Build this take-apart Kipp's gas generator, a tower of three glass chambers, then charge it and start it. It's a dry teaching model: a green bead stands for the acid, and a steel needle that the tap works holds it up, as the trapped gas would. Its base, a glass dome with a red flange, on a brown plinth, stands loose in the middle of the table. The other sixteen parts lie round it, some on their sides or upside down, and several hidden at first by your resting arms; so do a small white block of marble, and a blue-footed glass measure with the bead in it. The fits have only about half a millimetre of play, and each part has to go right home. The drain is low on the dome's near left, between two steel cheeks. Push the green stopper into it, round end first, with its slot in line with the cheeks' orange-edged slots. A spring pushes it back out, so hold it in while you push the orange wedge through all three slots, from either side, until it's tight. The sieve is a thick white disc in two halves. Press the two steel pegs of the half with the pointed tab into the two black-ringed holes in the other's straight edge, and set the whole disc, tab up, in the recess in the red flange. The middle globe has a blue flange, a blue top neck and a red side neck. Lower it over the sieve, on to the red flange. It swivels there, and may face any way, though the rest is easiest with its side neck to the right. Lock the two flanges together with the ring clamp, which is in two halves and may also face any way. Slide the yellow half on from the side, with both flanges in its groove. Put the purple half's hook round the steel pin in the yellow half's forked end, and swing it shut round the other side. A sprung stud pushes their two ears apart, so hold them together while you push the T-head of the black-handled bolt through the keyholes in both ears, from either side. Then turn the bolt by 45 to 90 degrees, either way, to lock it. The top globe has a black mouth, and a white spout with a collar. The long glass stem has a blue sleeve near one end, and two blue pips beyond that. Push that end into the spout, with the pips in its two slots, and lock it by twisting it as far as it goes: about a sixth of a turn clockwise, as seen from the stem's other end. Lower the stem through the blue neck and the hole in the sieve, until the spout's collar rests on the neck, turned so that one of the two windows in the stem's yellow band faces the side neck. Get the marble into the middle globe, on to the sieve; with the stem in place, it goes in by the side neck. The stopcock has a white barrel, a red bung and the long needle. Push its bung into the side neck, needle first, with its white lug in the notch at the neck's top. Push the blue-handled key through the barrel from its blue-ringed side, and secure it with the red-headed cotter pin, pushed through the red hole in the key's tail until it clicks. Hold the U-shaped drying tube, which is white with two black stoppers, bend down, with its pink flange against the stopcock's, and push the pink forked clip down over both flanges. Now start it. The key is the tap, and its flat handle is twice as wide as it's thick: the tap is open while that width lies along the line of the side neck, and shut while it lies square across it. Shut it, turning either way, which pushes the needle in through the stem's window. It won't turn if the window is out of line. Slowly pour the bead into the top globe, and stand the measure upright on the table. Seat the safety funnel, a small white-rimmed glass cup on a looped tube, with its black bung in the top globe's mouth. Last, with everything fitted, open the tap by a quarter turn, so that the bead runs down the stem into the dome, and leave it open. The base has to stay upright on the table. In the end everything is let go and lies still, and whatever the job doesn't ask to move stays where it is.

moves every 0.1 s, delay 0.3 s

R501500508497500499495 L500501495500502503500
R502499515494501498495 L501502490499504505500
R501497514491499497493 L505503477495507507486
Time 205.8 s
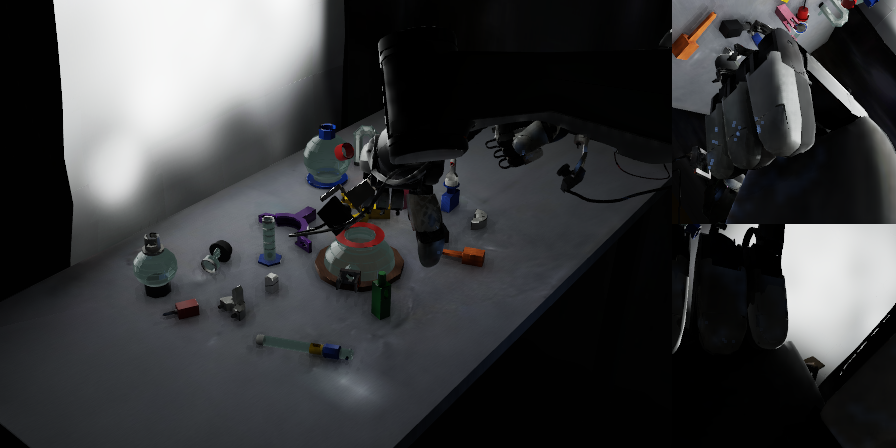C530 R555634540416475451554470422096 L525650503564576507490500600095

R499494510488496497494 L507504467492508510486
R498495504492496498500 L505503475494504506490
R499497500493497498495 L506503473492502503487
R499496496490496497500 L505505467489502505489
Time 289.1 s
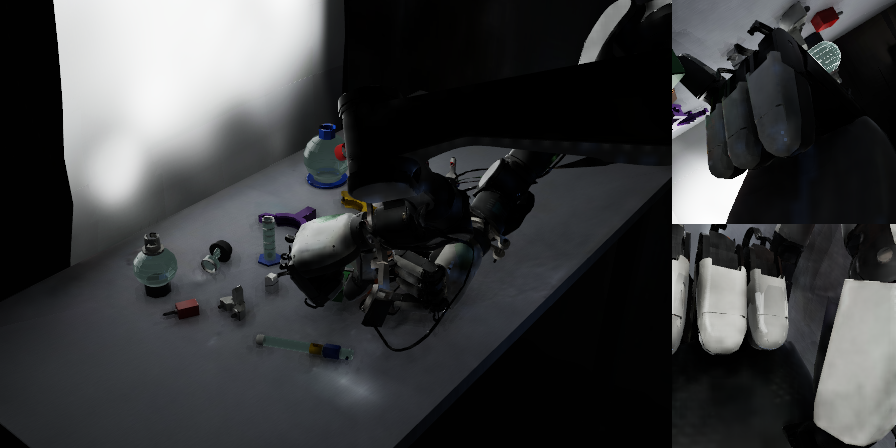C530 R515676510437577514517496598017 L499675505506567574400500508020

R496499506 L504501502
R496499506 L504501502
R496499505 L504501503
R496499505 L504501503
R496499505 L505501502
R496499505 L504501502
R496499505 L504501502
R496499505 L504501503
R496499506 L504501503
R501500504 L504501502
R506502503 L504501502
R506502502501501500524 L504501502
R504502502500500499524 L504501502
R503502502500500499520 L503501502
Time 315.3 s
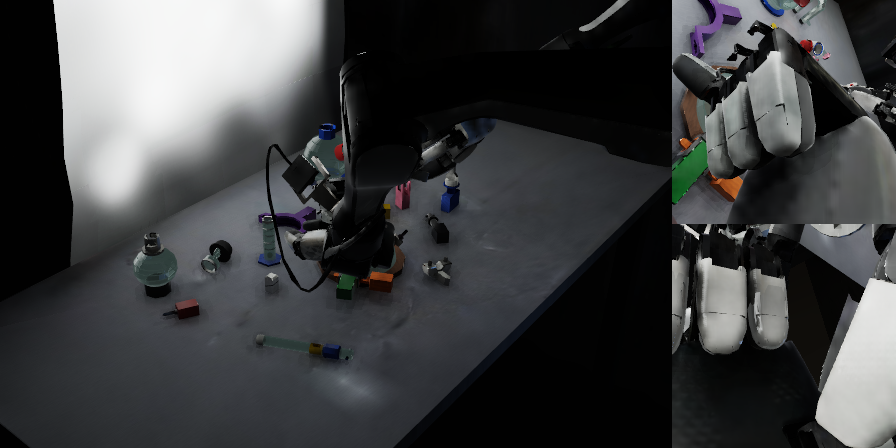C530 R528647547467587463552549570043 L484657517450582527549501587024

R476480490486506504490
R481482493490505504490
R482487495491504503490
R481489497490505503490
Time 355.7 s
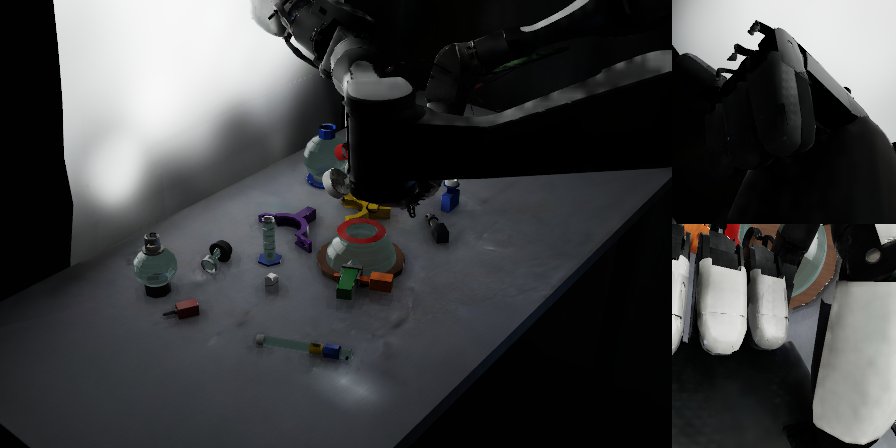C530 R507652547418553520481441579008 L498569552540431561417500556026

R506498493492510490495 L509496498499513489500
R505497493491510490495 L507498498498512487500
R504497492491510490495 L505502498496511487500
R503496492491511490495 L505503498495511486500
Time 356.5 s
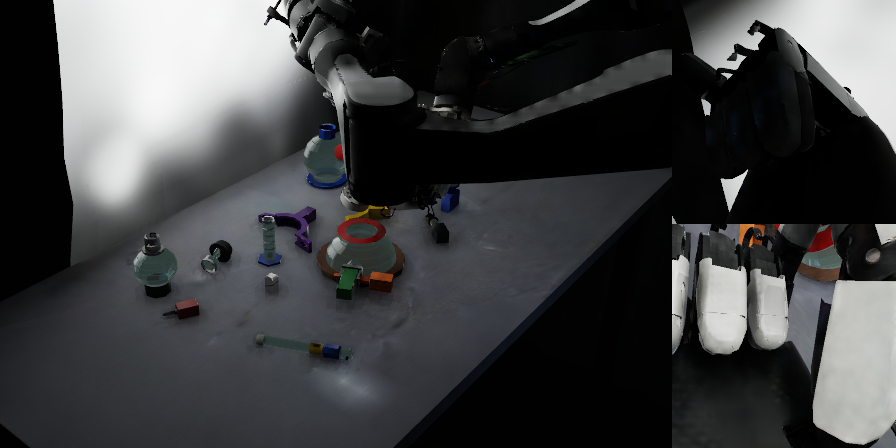C530 R512654542449583524494469595008 L506567550532419550447528580027

R500497492493507494495 L498507502492503489500
R499496492494506495495 L499507501493502492500
R498496491495505496495 L498506501494501493500
R498497492494505496495 L497506501495501492500
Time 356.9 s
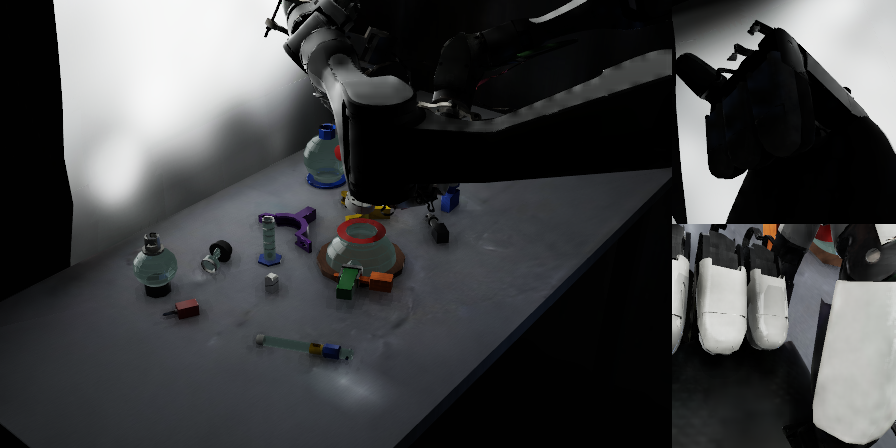C530 R513653539460589520502479598008 L506569551523419554458542580027

R498497491494505496495 L497507501494502493500
R498498493495504497495 L496507501494501494500
R498498496497502499495 L496504501497500496500
R498498497 L498501501
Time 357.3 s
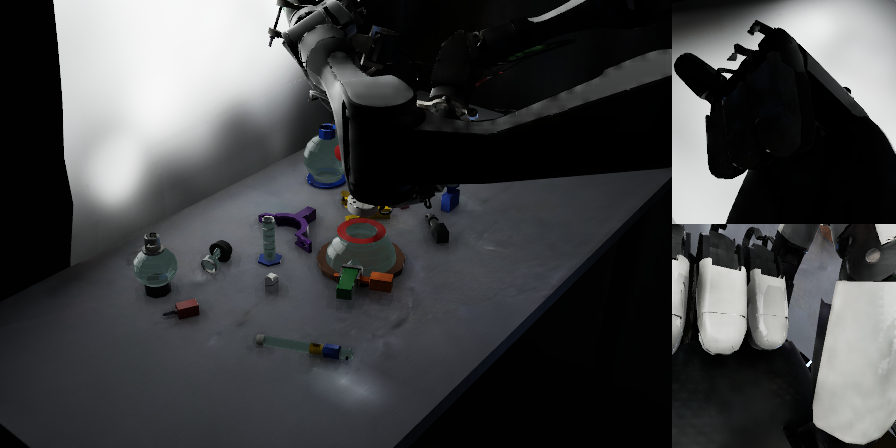C530 R513652537468594515509487599008 L506571551517422560465552578027

R499499499 L498501501
L498501500
L498501500
L498501500
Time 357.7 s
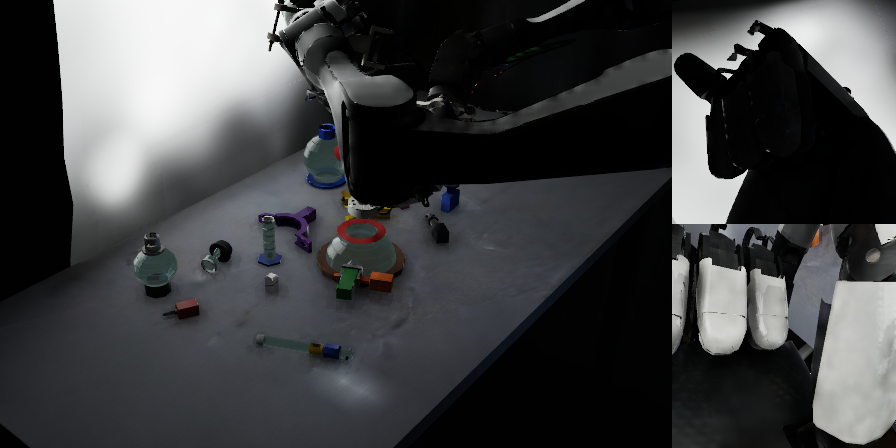C530 R513652535470594513511489599008 L505572551514423562467555576027

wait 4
R500504497497503497495 L497506501495500494500
R501508495494506495495 L494512502491500488500
R500514494495504496495 L493517502488499486500
R501519496497502497495 L492518503488498486500
R502515499 L492519502488498487500
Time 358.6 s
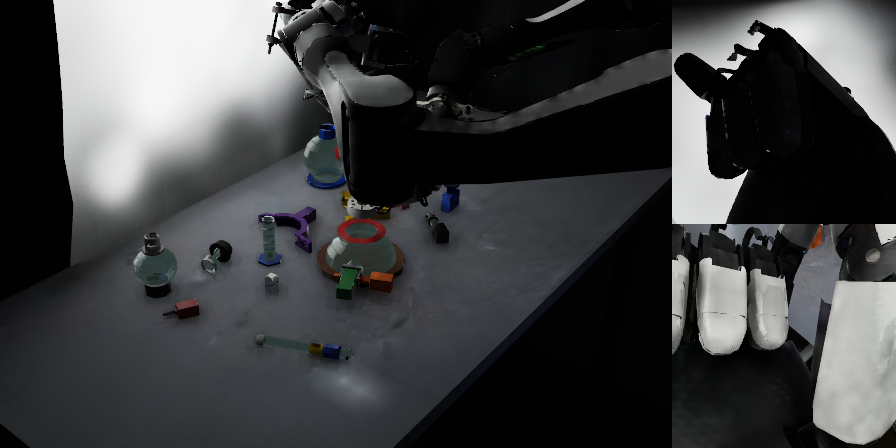C530 R512652534472595510514493599008 L504574552507425566471562573027

R501508499 L490519502488497487500
R501503500 L489521501487495487500
L488521501488494488500
L488521500488494489500
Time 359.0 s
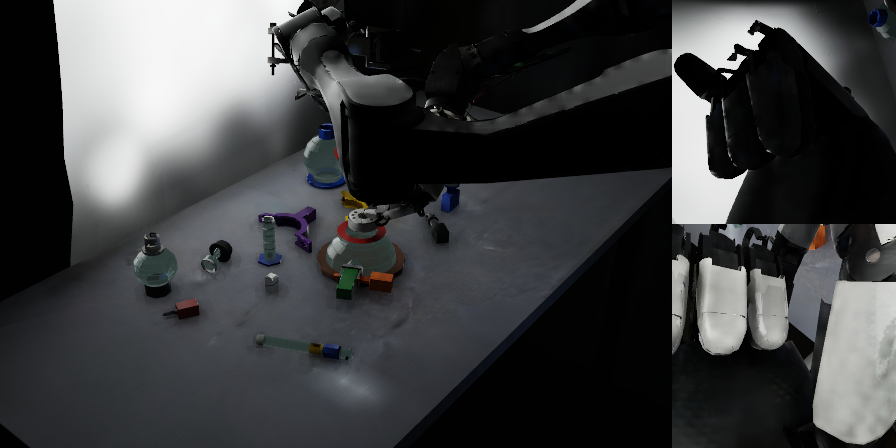C530 R513657533475597508516495599008 L500582552490438578483578560027

L487522500488493489500
L487522498488492489500
L486522497488492489500
L486523496488491490500
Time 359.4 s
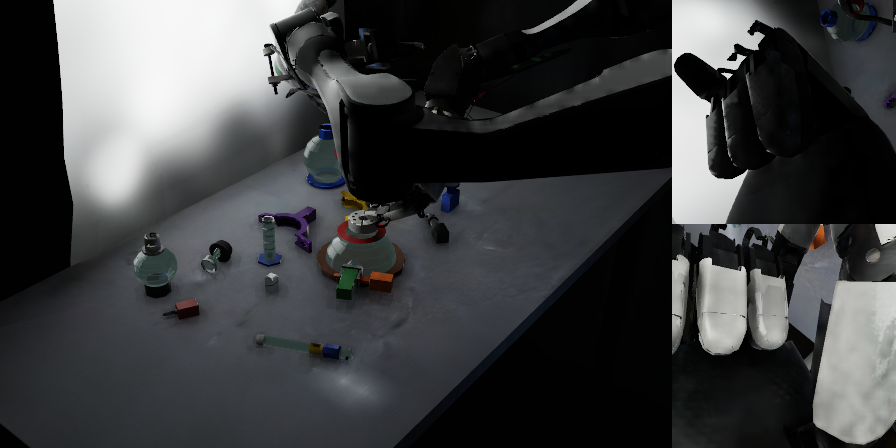C530 R513657533475597508516496599008 L494591552472456585492589544027

L484522495488489491500
L485523494488489491500
L486524493488489491500
L485523491489489492500
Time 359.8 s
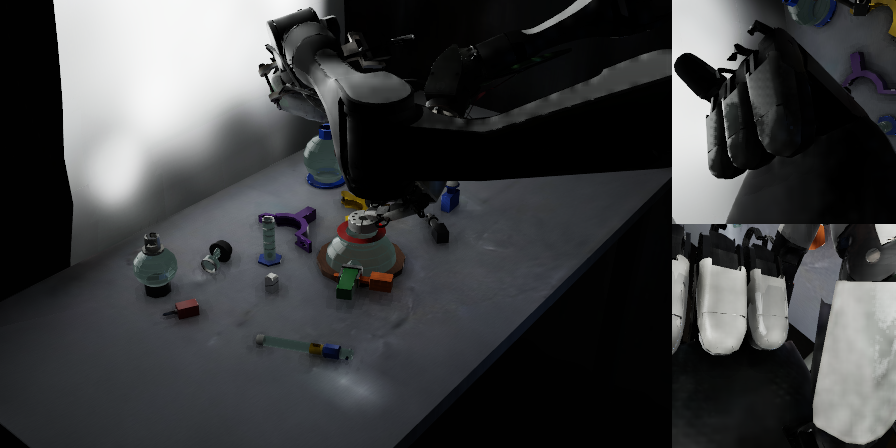C530 R513657533475597508516496599008 L487600551454476585501596528027

L485522490489488493500
L484521489489487494500
L486521488489487494500
L487519487490486494500
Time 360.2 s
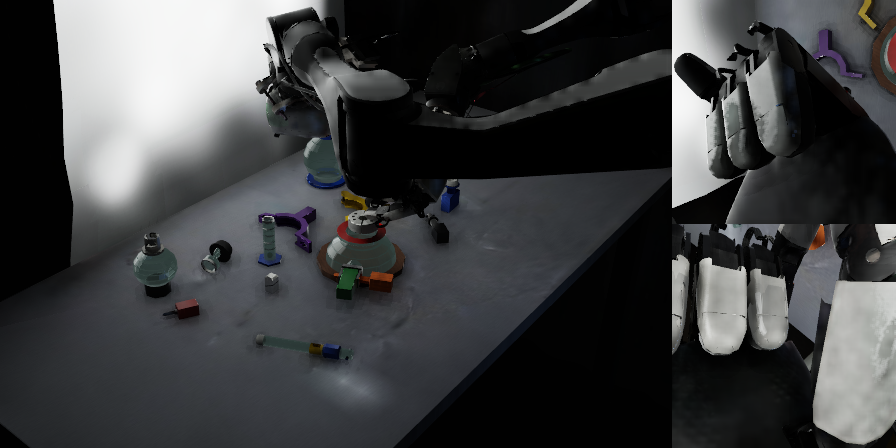C530 R513657533475597508516496599008 L480608547438495578509599514027

L486518486490486495500
L487517485490486495500
L487517485491486495500
L488515484491485496500
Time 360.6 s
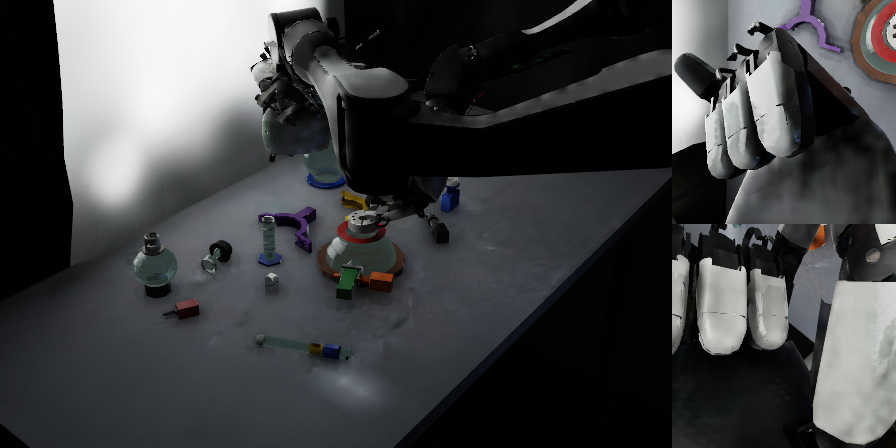C530 R513657533475597508516496599008 L474616542423511563516599503027

L488514483491484497500
L491513484492485498500
L493511484492485498500
L496510485492485498500
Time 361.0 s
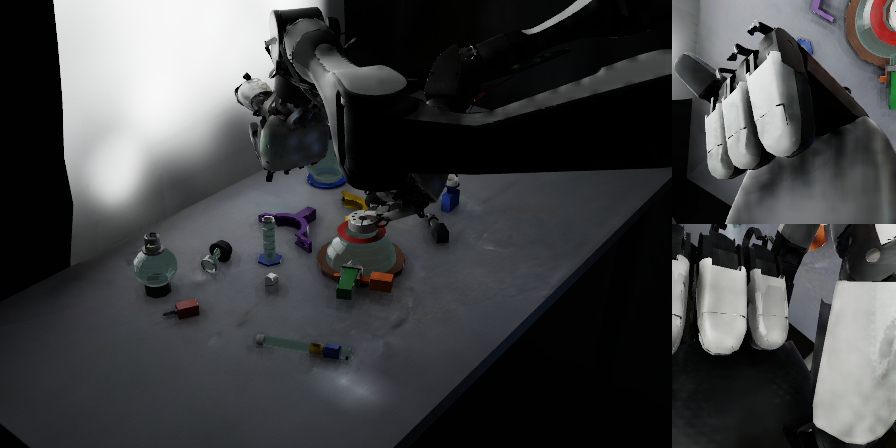C530 R513657533475597508516496599008 L467622534412523541523597495027

L498509486493484498500
L507507494495486497500
L515506500497487496500
L519502508499493497500
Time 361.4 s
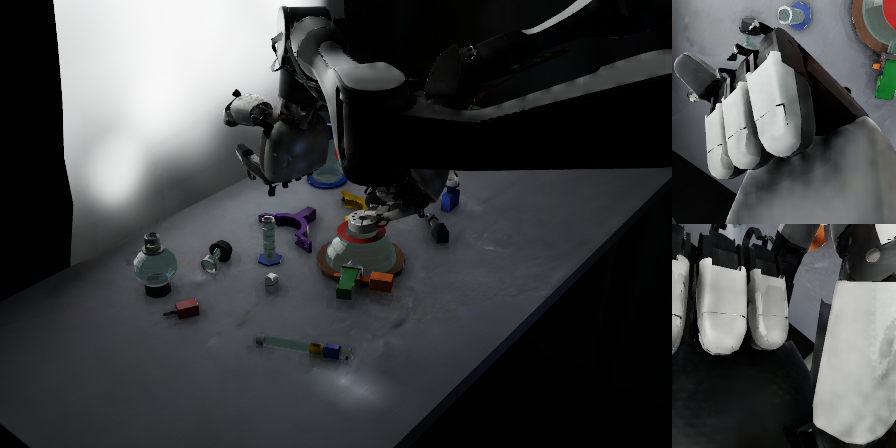C530 R513657533475597508516496599008 L464626527405528516527596492027

L519500512501499497500
L516499512502500498500
L511499509502499499500
L510499507
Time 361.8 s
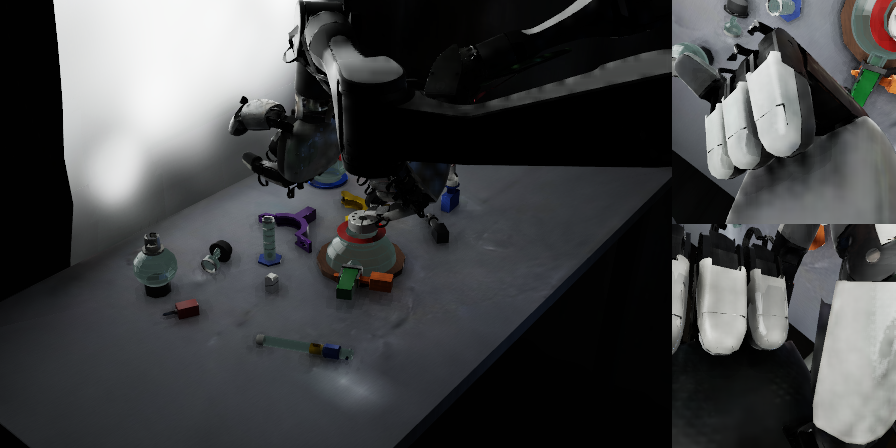C530 R513657533475597508516496599008 L469628528406533502533594494027

L509499507501500498500
L509499507
L508499506501499499500
L507499505
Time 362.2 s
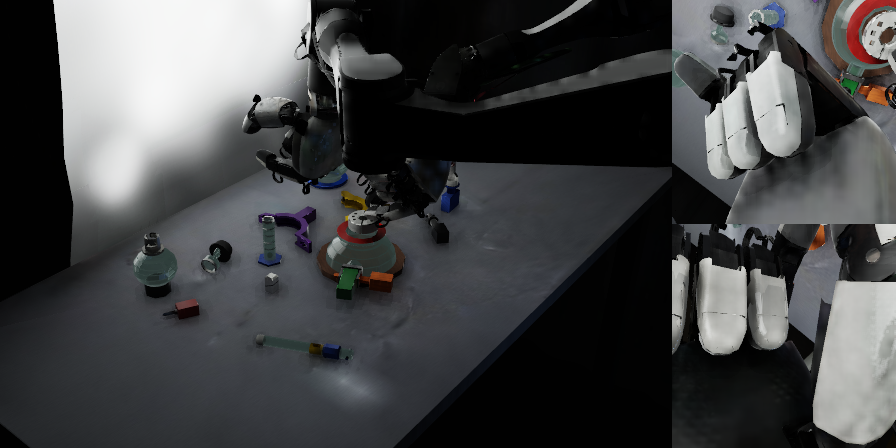C530 R513657533475597508516496599008 L472628530406535501535594495027

L505499504
L504499503
L502499502
hold
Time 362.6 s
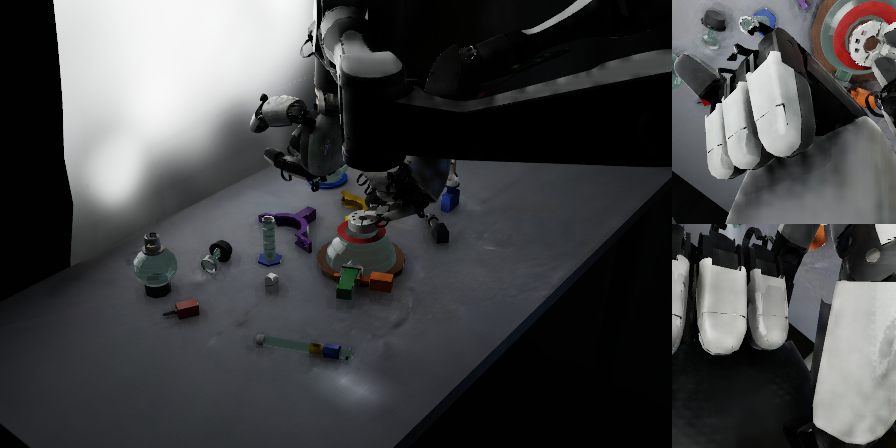C530 R513657533475597508516496599008 L474628531407536500536593496027

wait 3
R498497502500500501495
R497493504501500503495
R498497502
R499502500
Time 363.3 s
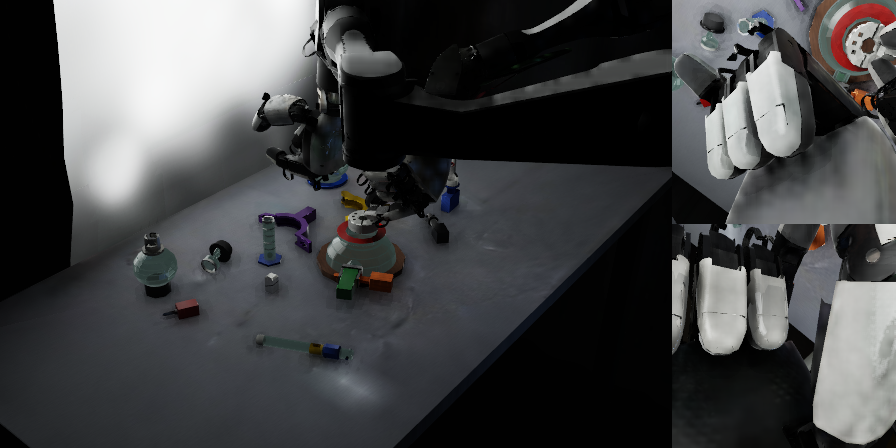C530 R512657533475596508516496599008 L474628531407536501536593496027

R501505499
R501504499
R501503499
hold
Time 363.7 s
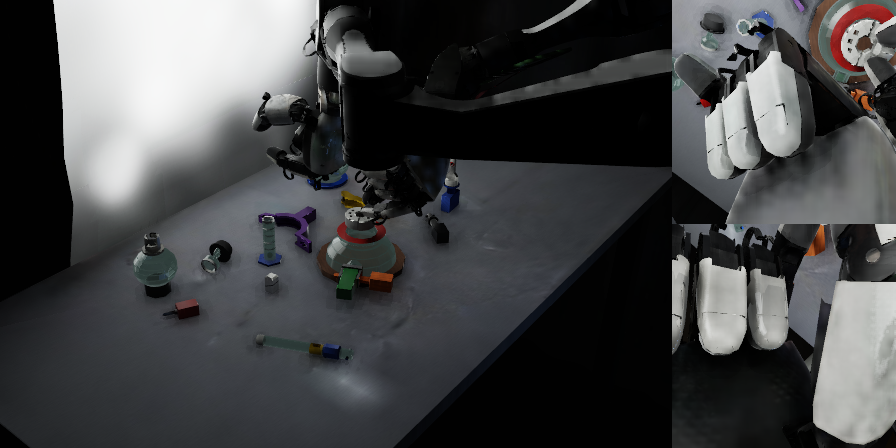C530 R511656534472596509516495599008 L474628531407536501536593496027

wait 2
R500503500499500499495
R501507500
R501508499
R500508498
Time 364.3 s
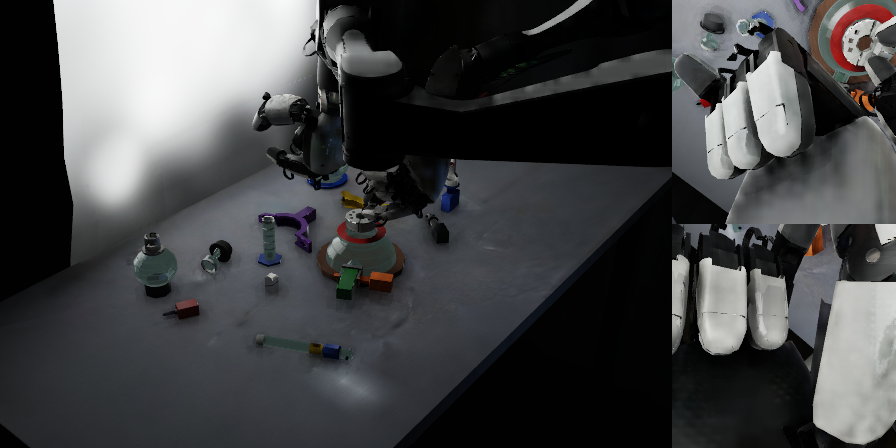C530 R512657534473596509516496599008 L474628531407536501536593496027

R498503498
R497500498
R497500500
R498501501
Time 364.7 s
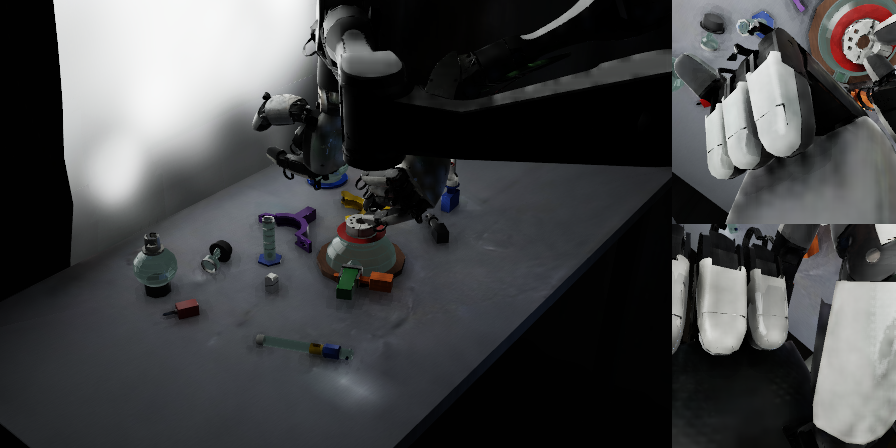C530 R512660534473596509516496599008 L474628531407536501536593496027

R501502502
R503503503
R503502503
R504502503
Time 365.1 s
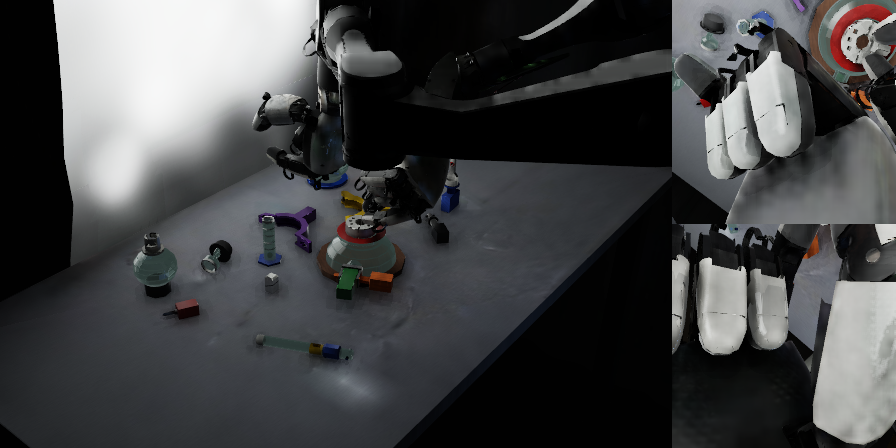C530 R512660534474596508516496599008 L474628531407536501536593496027

R504502501
R503502499
R502502497
R501502494
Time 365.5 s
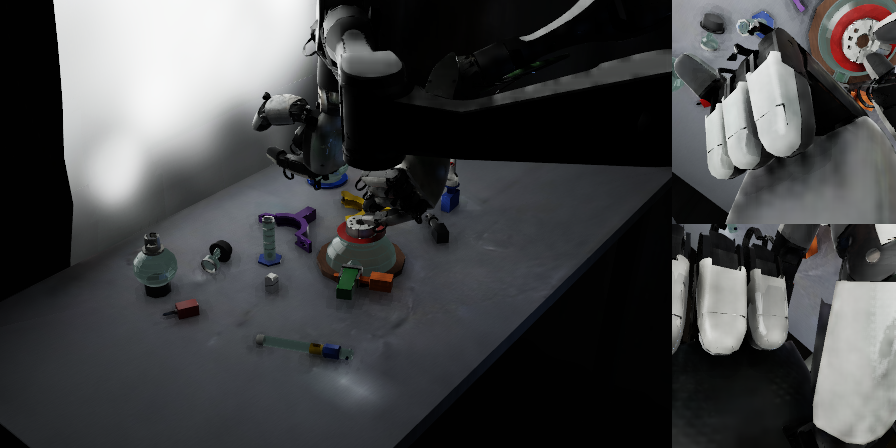C530 R512660534473596508516496599008 L474628531407536501536593496027

R499501495
R498500497
R497500499
R497501498
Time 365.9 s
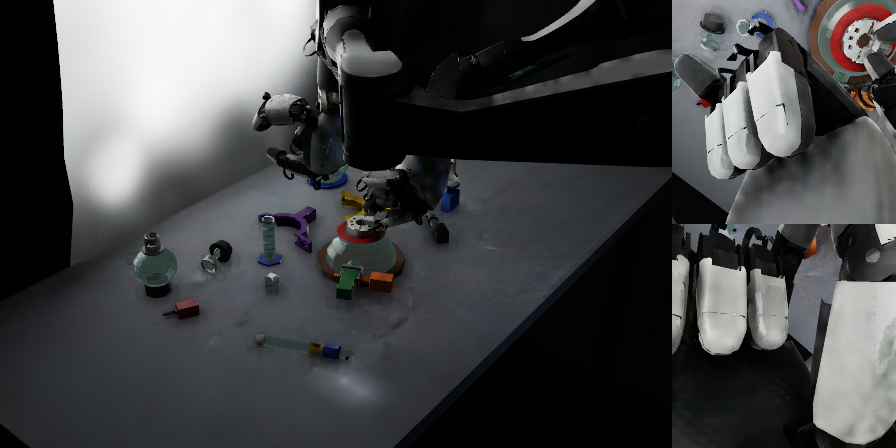C530 R512660534473596509517496599008 L474628531407536501536593496027

R498501498
R498500499
R500501500
R502503501
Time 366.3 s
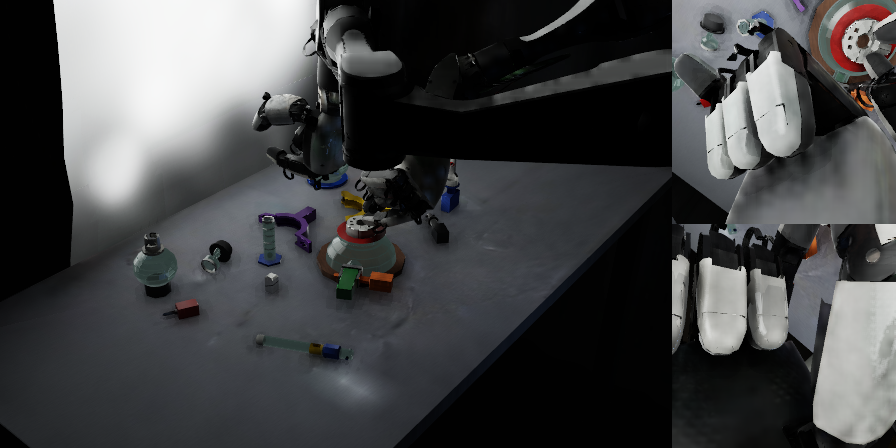C530 R512660534474596508516496599008 L474628531407536501536593496027

R502503502
R503503502
R503502501
R503503500
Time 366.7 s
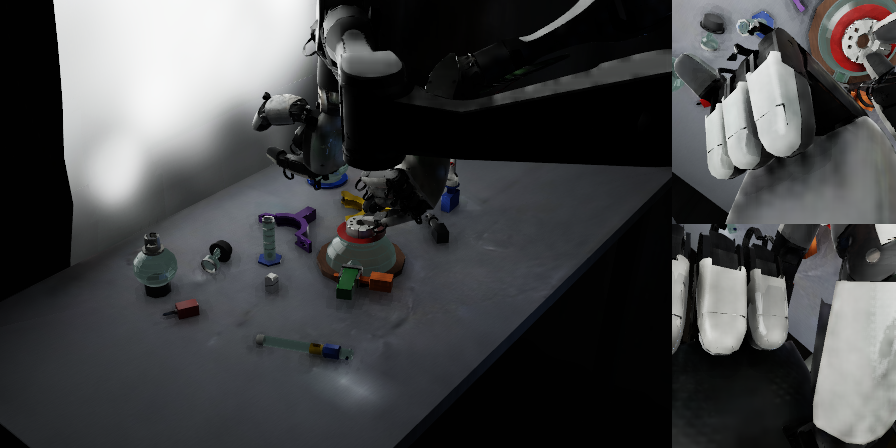C530 R512660534473596508516497599008 L474628531407536501536593496027

R502504498
R501504496
R501504498
R500504500
R500503500
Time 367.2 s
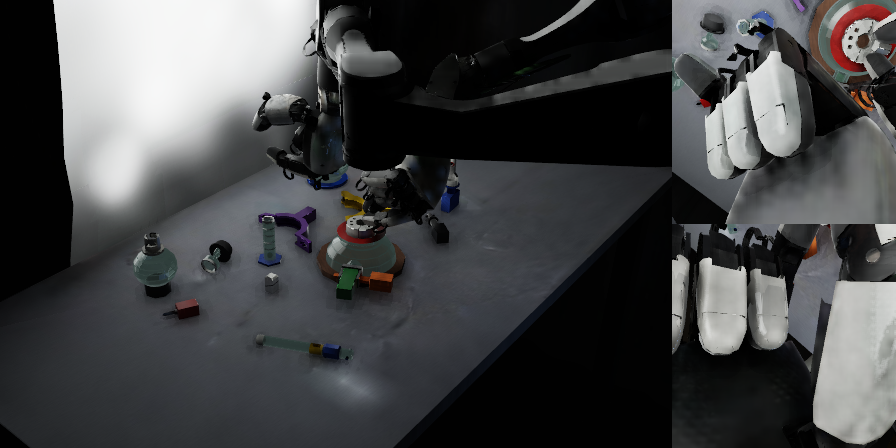C530 R512660534472596508516496599008 L474628531407536501536593496027

R499501498
R499501498
R499501498
R500503499
R501505499
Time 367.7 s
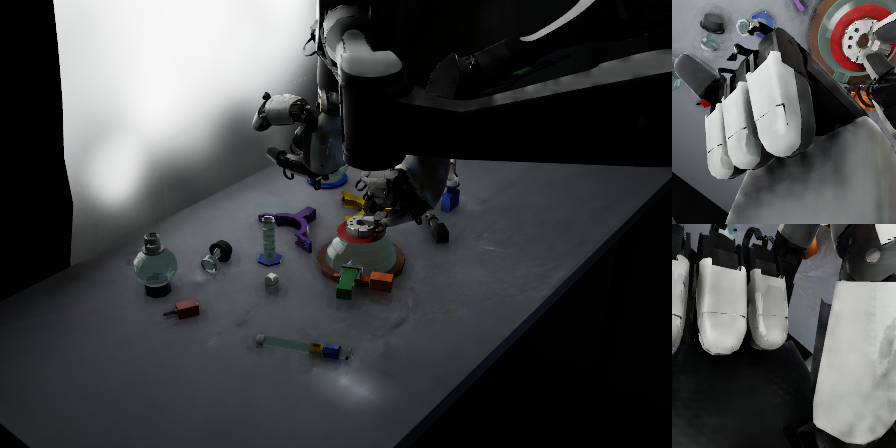C530 R512660534473596508516496599008 L474628531407536501536593496027

R501505499
R501505499
R501505499
R501505499
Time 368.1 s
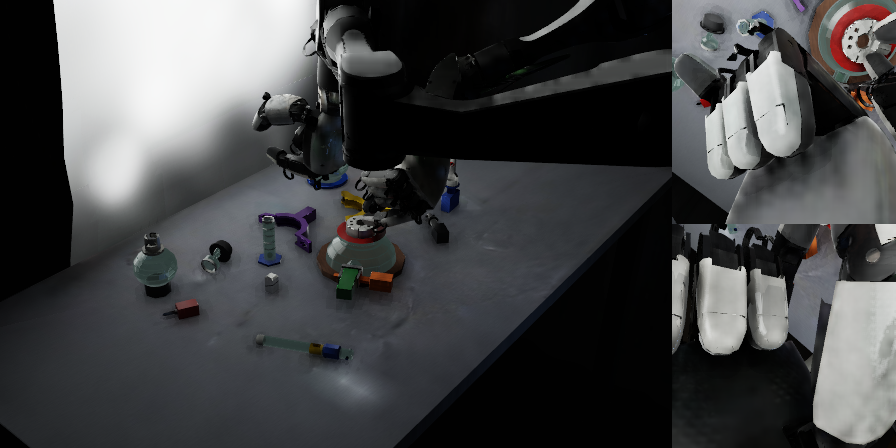C530 R512660534473596508516497599008 L474628531407536501536593496027

R501505499
R501504499
R501504499
R501504499
R502504499
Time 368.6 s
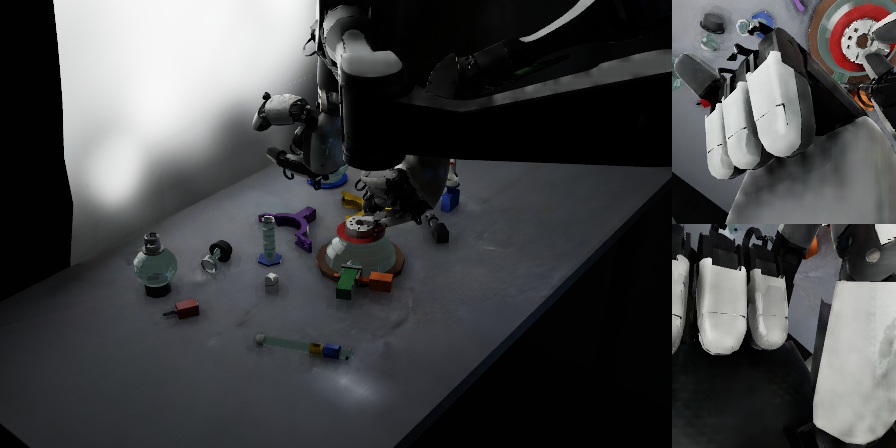C530 R512660534472596508516497599008 L474628531407536501536593496027

R501504500
R501504499
R502504499
R502504500
R501502499 L496497498500501501500
R500499499 L492494495499502502500
R500500499500500500524 L485486492497505504500
R500500499500499500524 L480479490495508506500
R500500499500500500517 L484485492497504504500
R500498500500500500512 L491495494
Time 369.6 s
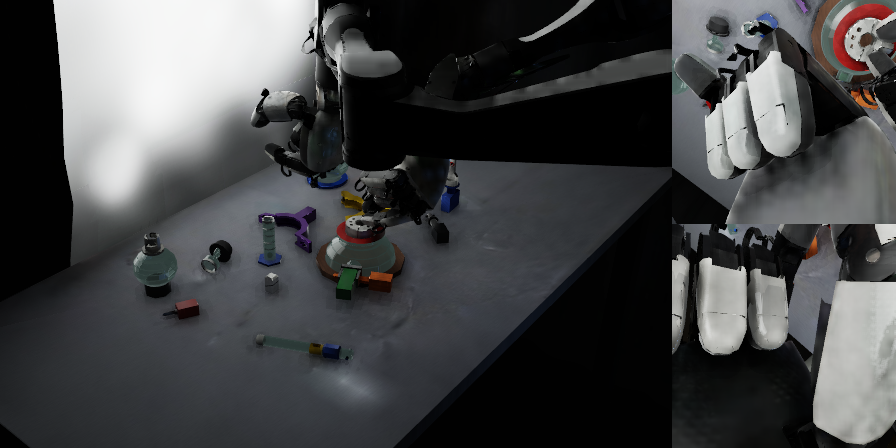C530 R511660534473596508516496599009 L473626532406533506533594493027

R505488503500500500508 L498500497
R509479506500500500506 L499501498
R507472509500502502505
R502469515500504504505
